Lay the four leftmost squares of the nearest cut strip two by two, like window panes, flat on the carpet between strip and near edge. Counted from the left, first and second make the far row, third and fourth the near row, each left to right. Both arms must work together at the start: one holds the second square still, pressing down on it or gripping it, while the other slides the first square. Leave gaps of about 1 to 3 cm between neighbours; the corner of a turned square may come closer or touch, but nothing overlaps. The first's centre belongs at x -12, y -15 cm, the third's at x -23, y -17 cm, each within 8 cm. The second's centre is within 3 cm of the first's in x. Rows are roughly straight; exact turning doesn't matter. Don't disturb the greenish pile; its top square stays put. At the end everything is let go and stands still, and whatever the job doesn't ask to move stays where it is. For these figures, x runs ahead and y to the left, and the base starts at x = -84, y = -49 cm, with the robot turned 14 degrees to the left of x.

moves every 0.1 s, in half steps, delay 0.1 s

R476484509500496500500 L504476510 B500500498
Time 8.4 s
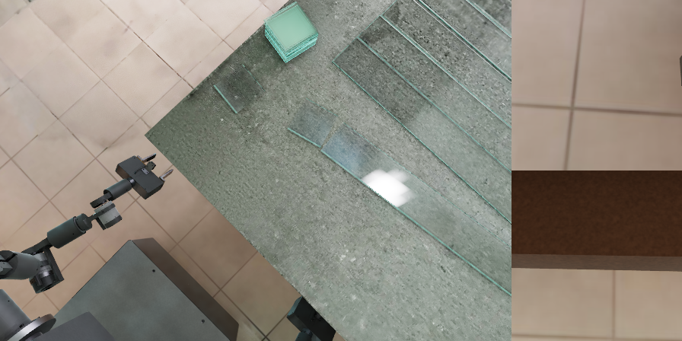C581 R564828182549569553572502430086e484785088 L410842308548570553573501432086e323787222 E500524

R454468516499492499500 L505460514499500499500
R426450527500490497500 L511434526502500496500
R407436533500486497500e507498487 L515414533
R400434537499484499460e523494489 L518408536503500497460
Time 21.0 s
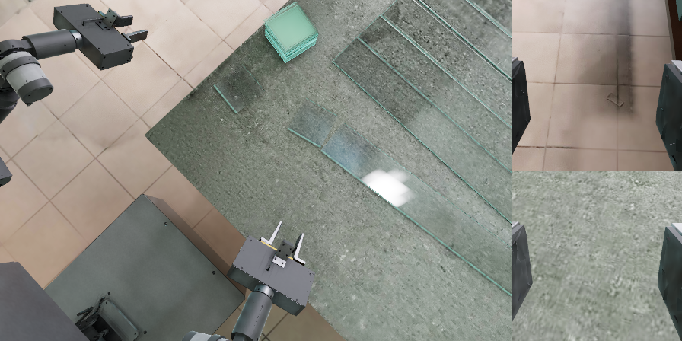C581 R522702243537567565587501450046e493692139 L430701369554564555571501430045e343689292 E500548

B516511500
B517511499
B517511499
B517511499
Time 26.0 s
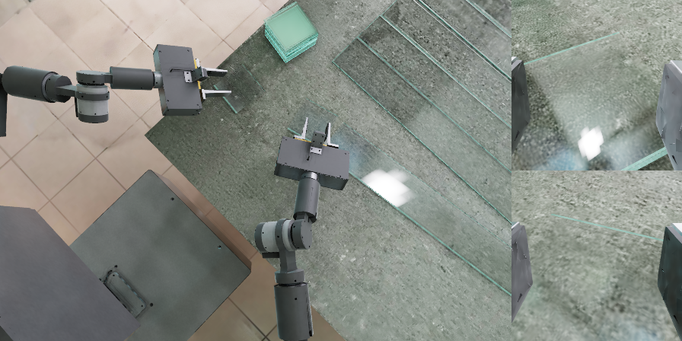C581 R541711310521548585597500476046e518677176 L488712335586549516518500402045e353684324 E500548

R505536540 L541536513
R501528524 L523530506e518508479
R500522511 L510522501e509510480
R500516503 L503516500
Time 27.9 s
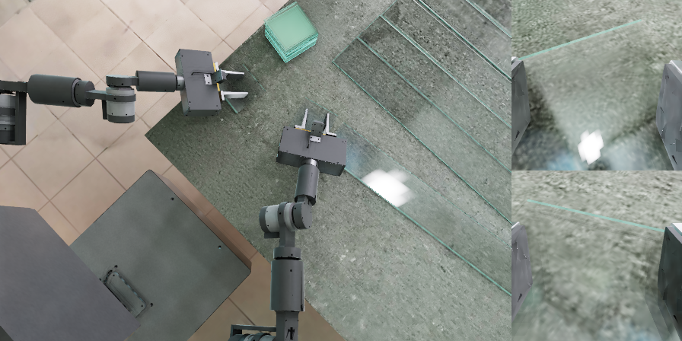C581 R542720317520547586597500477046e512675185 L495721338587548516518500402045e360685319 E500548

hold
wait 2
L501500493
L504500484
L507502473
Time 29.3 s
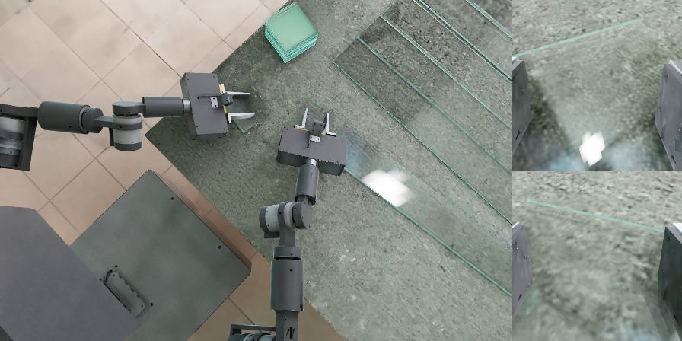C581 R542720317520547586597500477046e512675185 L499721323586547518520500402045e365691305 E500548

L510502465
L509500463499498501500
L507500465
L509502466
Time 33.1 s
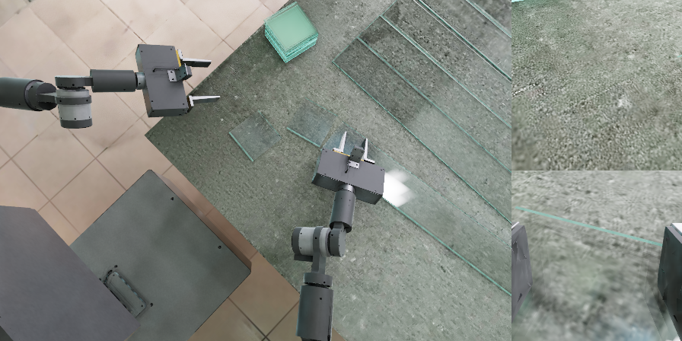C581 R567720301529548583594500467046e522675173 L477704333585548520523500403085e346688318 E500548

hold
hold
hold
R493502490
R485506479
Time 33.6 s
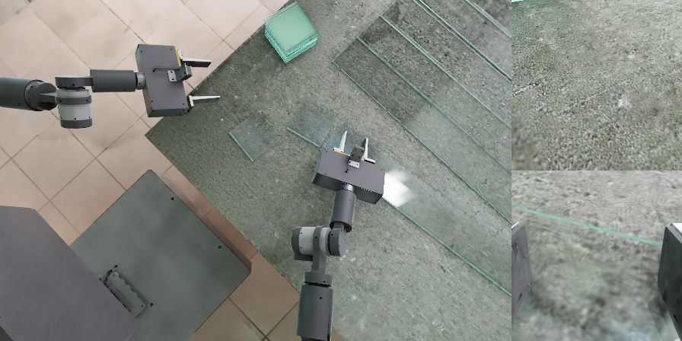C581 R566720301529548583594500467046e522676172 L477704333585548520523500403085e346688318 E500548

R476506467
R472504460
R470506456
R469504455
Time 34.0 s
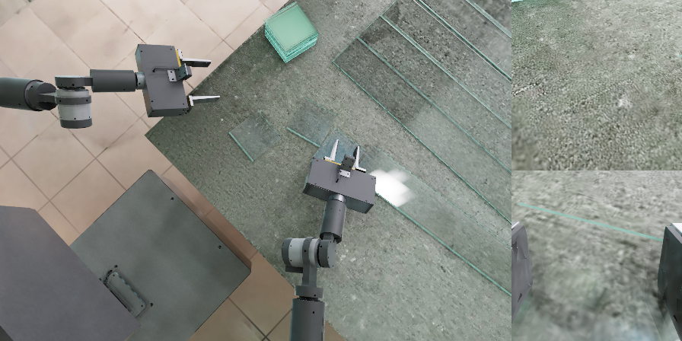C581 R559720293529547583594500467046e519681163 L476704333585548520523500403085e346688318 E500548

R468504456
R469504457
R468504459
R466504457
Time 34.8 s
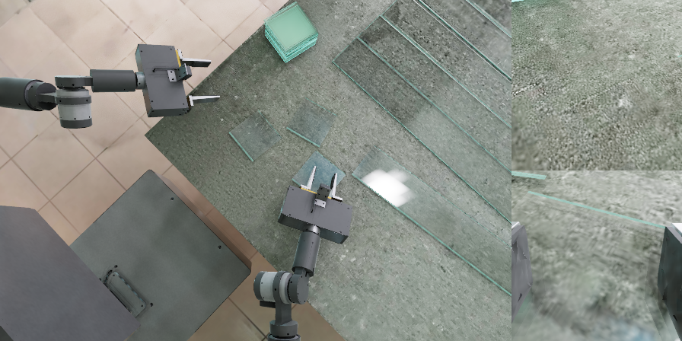C581 R545720277530548583594500466046e510688147 L477704333585548520523500403085e346688318 E500548

R459502479500506500500
R459502481500506500500
R458502483500508500500
R458502483500508500500
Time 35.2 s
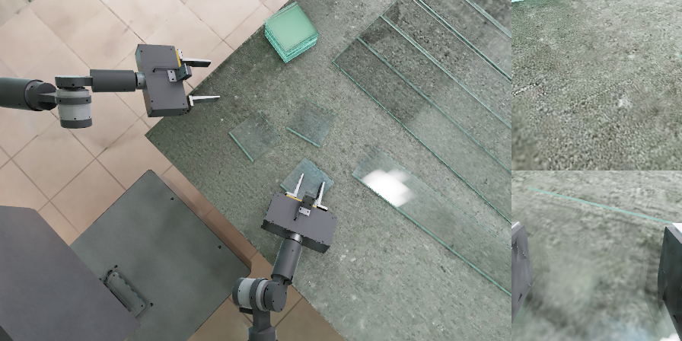C581 R537720273535548581592500461046e500692143 L477704333585548520523500403085e346688318 E500548

R456502484499506501500
R459502484499506501500
R459500484500508500500
R458500483500508500500
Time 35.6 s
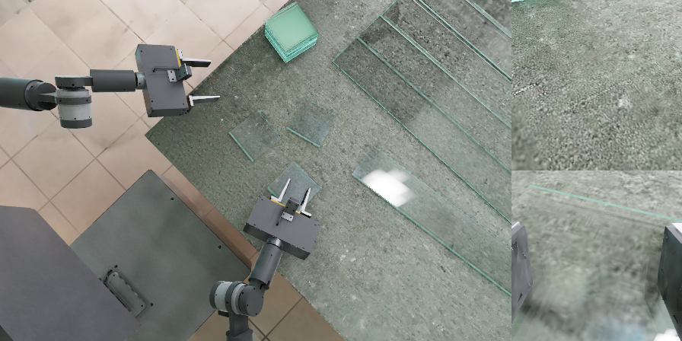C581 R527720269540548578589500455046e488694142 L477704333585548520523500403085e346688318 E500548

R456500484500506500500
R459502484500506500500
R459500484499508501500
R456500484499508501500
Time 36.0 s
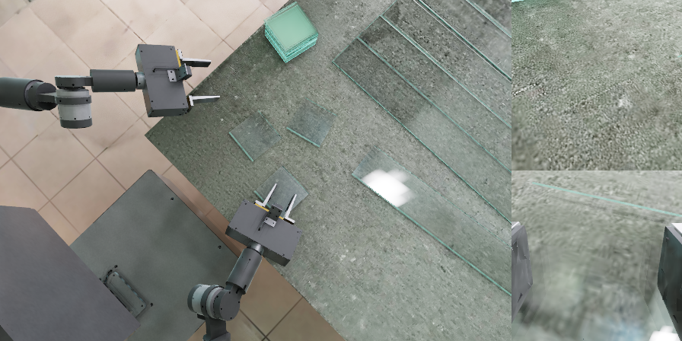C581 R519720266543548576587500451046e479694140 L477704333585548520523500403085e346688318 E500548

R456500484500506500500
R459500484500506500500
R459502484500508500500
R459500484500508500500
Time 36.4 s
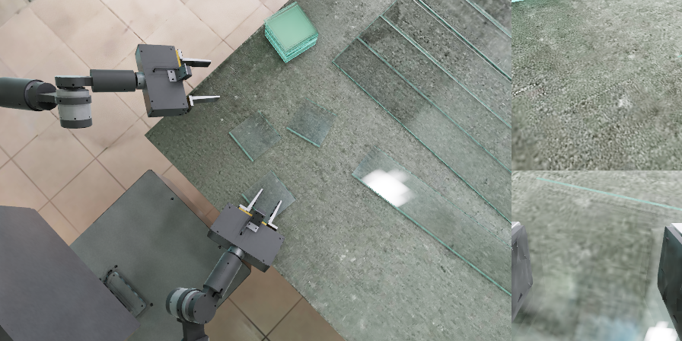C581 R509720262548548573584500445046e469693138 L477704333585548520523500403085e346688318 E500548

R456500484500506500500e483494491
R456500484500506500500e493496493
R468500487
R476502490500504500500
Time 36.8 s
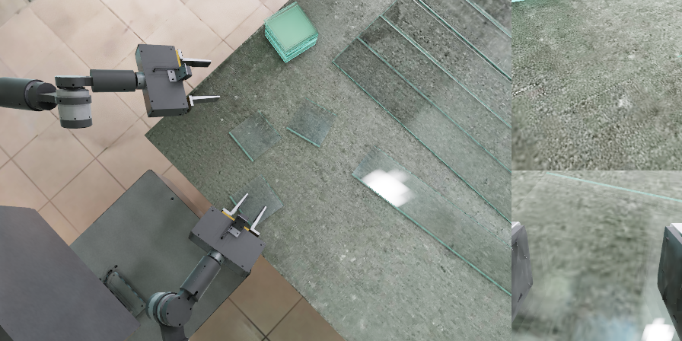C581 R501720259550548572582501442046e464692137 L477704333585548520523500403085e346688318 E500548

R487500496
R496500499
hold
hold
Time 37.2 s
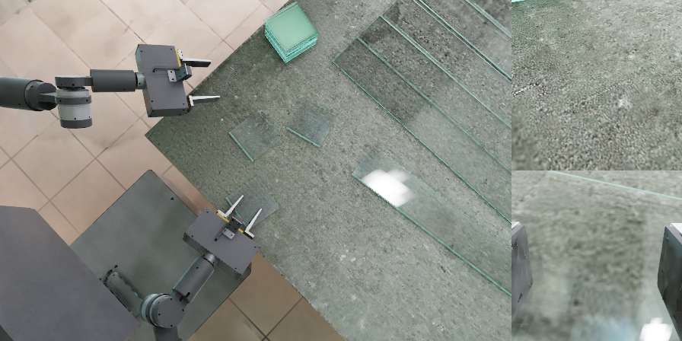C581 R499720258552548571581500441046e462692137 L477704333585548520523500403085e346688318 E500548

R494500506
R490500510499500499500
R484500515
R480500520499498501500e515504521
R479500521e523506523
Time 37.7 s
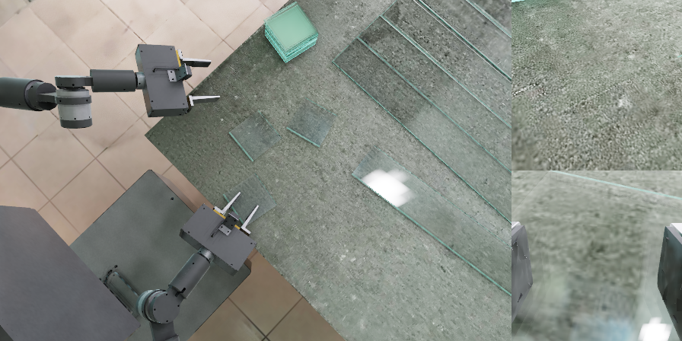C581 R495720262551549571581500441046e462692140 L477704333585548520523500403085e346688318 E500548

R480500523500498500500
R480500523
R479500521500498500500
R479500521e515502521
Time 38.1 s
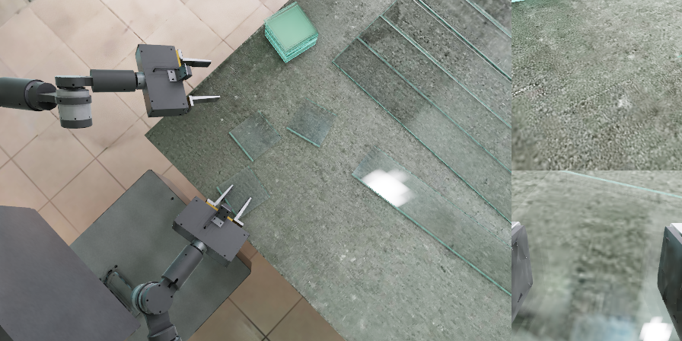C581 R492720266551549571582500442046e464692145 L477704333585548520523500403085e346688318 E500548

R480500523500498500500e521504524
R480498523
R480498520500498500500
R480502520
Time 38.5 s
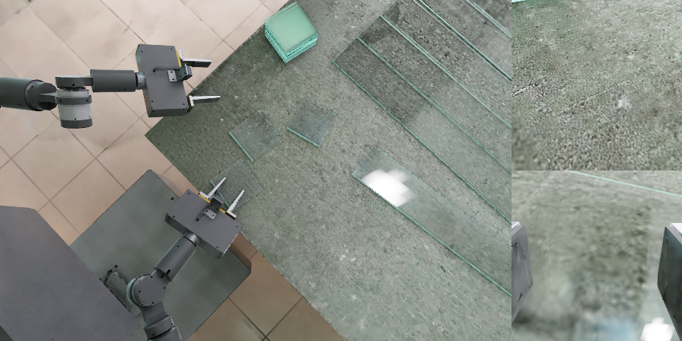C581 R487720270550549572582500443046e465693150 L477704333585548520523500403085e346688318 E500548

R480500523500496500500e518500527
R479500521e524500530
R482500521
R480498523
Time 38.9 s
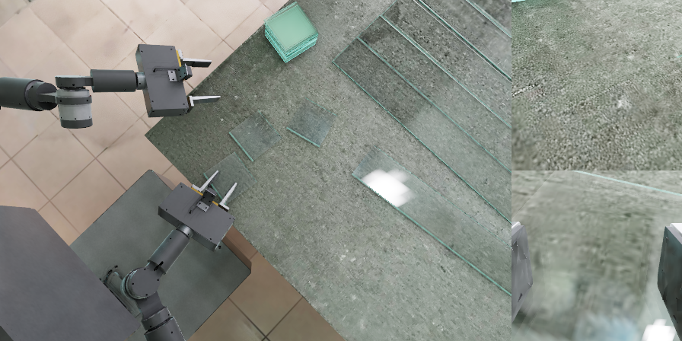C581 R483720275548549573583500445046e467692155 L477704333585548520523500403085e346688318 E500548

R479500521500498500500
R479500521e517496528
R479500521500498500500e521496533
R480500523
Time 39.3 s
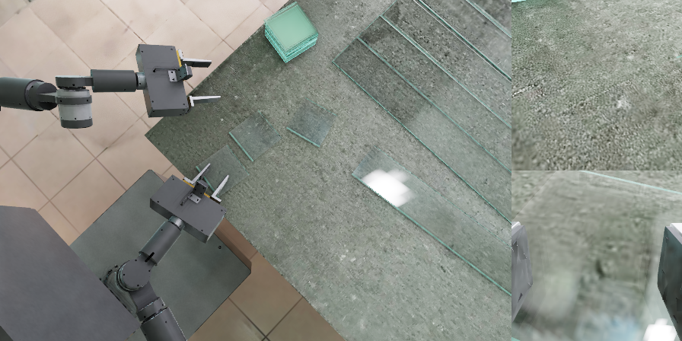C581 R477720280547549574584500446046e467691162 L477704333585548520523500403085e346688318 E500548

R480500523500498500500
R483500517
R487500513e517496523
R493500507e521498516
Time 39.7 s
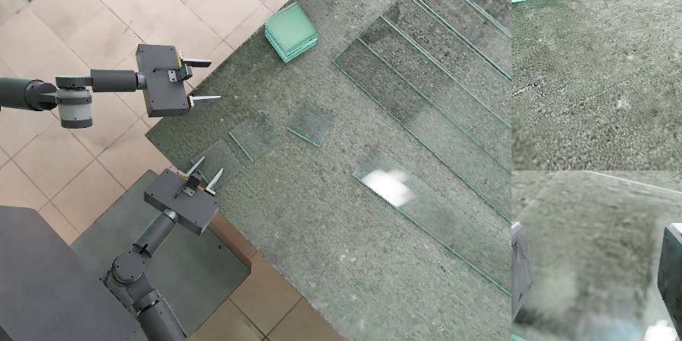C581 R474720284546549574585500447046e467690166 L477704333585548520523500403085e346688318 E500548

hold
hold
hold
R506500500500496500500
R511502500
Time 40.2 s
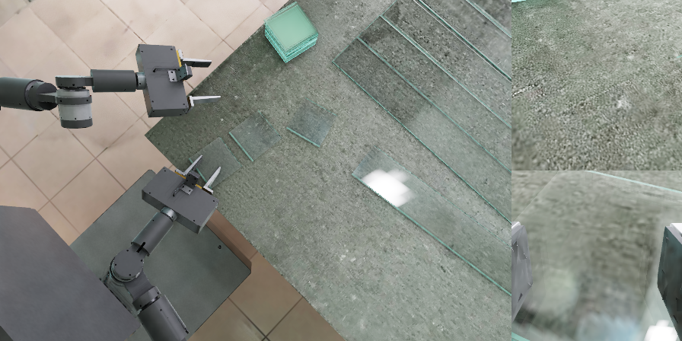C581 R473720285545549575586500449046e470690168 L477704333585548520523500403085e346688318 E500548

R511502500499496499500
R511500500e533502504
R507500501e528500506
hold
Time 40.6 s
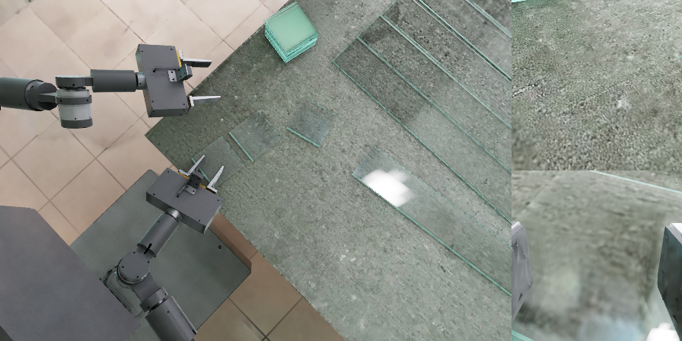C581 R475720285544549576587500450046e474691168 L477704333585548520523500403084e346688318 E500548

hold
hold
R499486499
R500472497
R525468497500498500500
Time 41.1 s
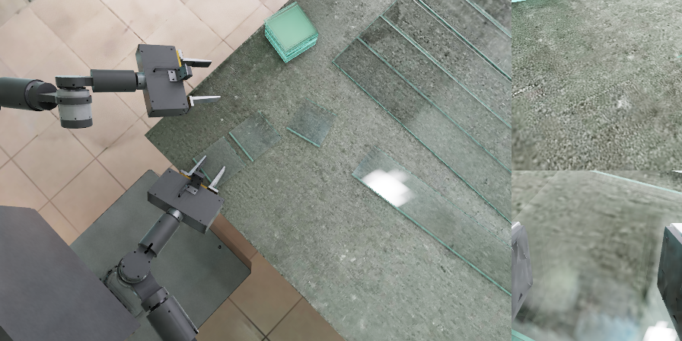C581 R476720284544549575586499450046e476691168 L477704333585548520523500403084e346688318 E500548

R550470496501496501500e551504494
R582478492500496500500e576504483
R609484490499496499500
R616490489500496500500
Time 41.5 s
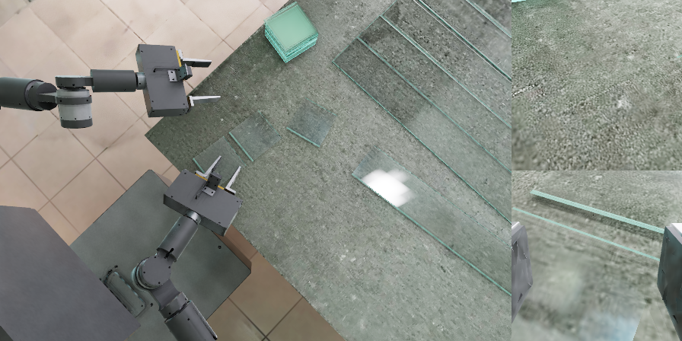C581 R492714283542550576588499452046e488691164 L477704333585548520523500403084e346688318 E500548

R615496488501494499500
R616498489
R617496488500496500500
R616496489500494500500
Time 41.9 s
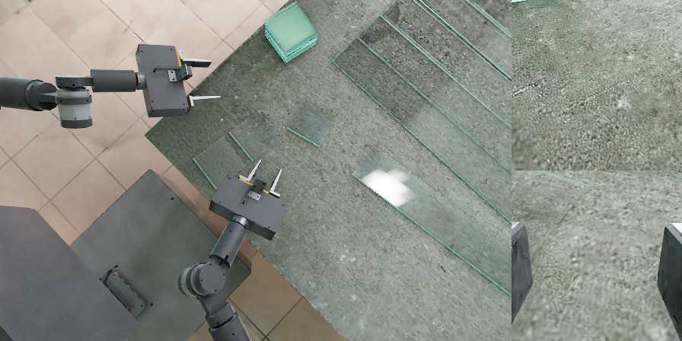C581 R514714280539549578589499455046e503689157 L477704333585548520523500403084e346688318 E500548

R617496488
R616496489500496500500
R616496489500494500500
R617496488
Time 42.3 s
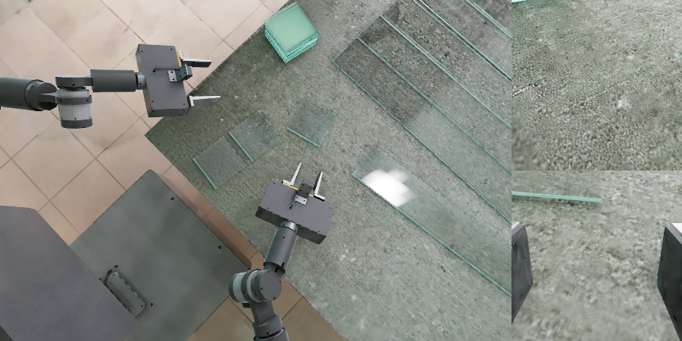C581 R539713278536549579591500459046e518683150 L477704333585548520523500403084e346688318 E500548

R617496488501496499500e550464479
R615494488501494499500
R615494488500496500500
R603494490500496500500
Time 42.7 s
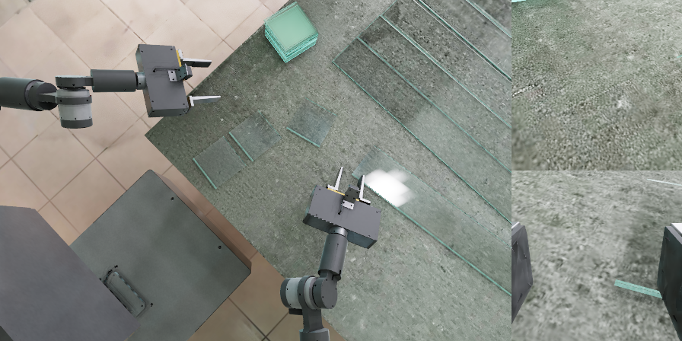C581 R564713276533549581593500462046e530675146 L477704333585548520523500403084e346688318 E500548

R592494493
R568496494501498499500
R547496496
R521498499
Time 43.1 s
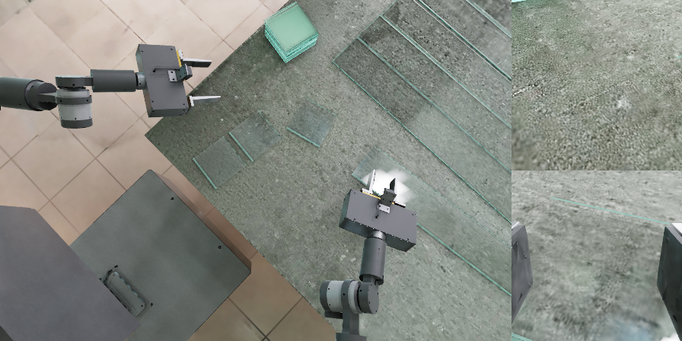C581 R581713274532549582593500464046e538666146 L477704333585548520523500403084e346688318 E500548

R504496501
hold
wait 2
R506510520
R511520540
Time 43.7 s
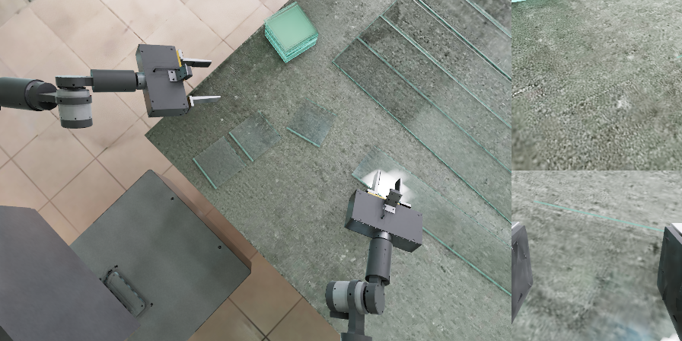C581 R584713274532549581593500464046e539665148 L477704333585548520523500403084e346688318 E500548

R508524548
R510526550
R504524535
R499518518
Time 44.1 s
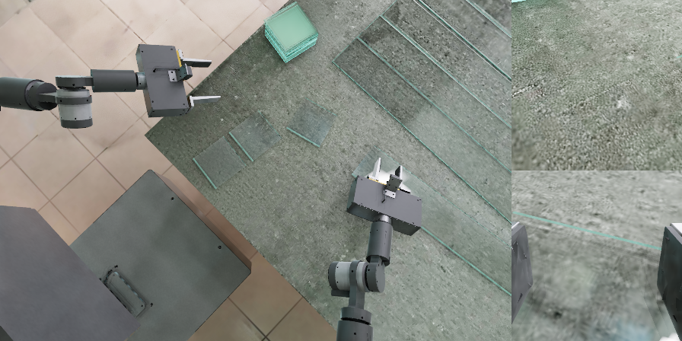C581 R587719283532549581593500464046e537665159 L477704333585548520523500403084e346688318 E500548

R499514507
R500510503
R500506500
hold
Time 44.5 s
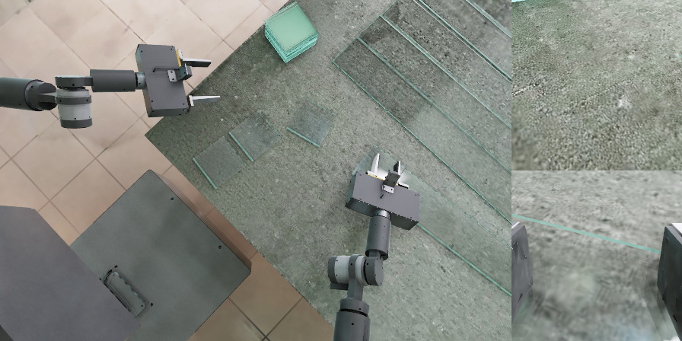C581 R587720286532548582593500464046e536666162 L477704333585548520523500403084e346688318 E500548

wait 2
R490502496
R480504494
R470504490499504501500
R462502487
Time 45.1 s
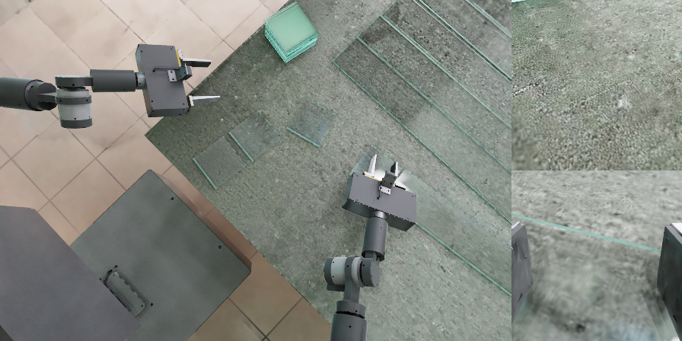C581 R584720285532548582593500463046e534669160 L477704333585548520523500403084e346688318 E500548

R458504486499504499500
R459504487499506499500
R458504489500506500500
R459504487
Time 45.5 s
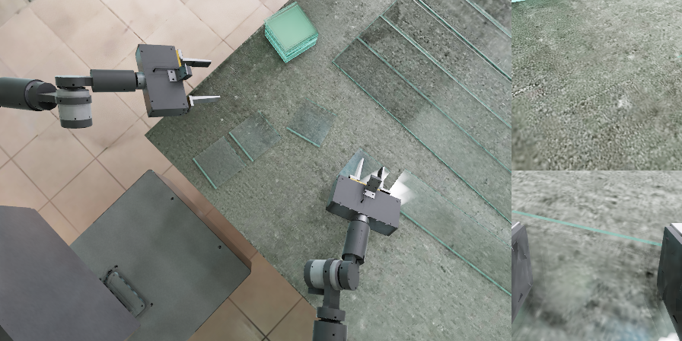C581 R575720282536548580591500460045e528676156 L477704333585548520523500403084e346688318 E500548

R458504486499504499500
R460504486497506500500
R459504487499504501500
R459502487500504500500
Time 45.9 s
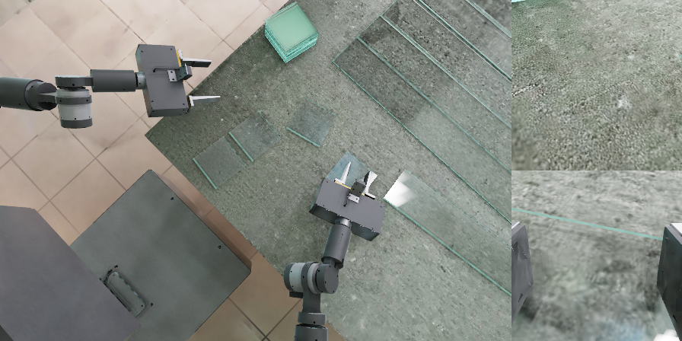C581 R567720280538548579590500456045e521681152 L477704333585548520523500403084e346688318 E500548

R459504487500506500500
R458502489
R458500489499504499500
R459502487499506499500
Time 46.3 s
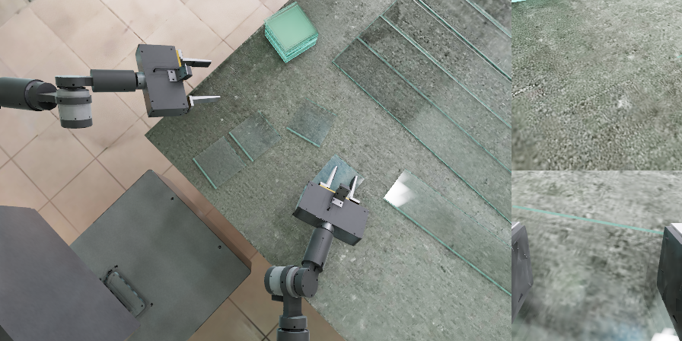C581 R558720277541548578588500453045e515686150 L477704333585548520523500403084e346688318 E500548

R459502487500506500500
R459502487
R459500490500504500500
R458502489500506500500e455516497
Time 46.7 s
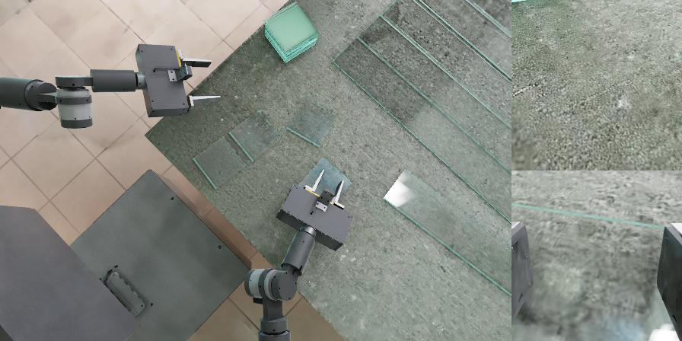C581 R549720274544548576586500449045e507689148 L477704333585548520523500403084e346688318 E500548

R458500489500504500500
R458502489499504501500
R460502489497506500500
R458502489
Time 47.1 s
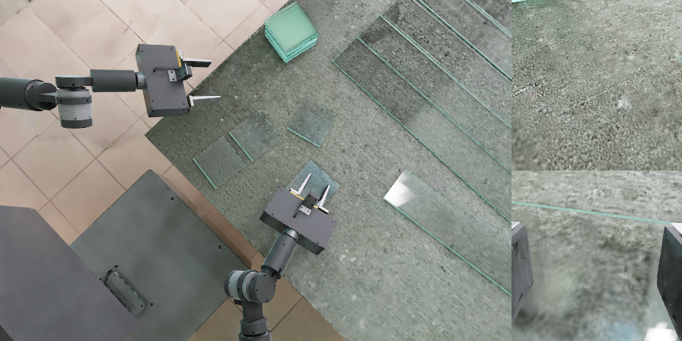C581 R541720272548548574584500446045e499692147 L477704333585548520523500403084e346688318 E500548

R466500491500504500500
R476502493
R486502497
R496500499
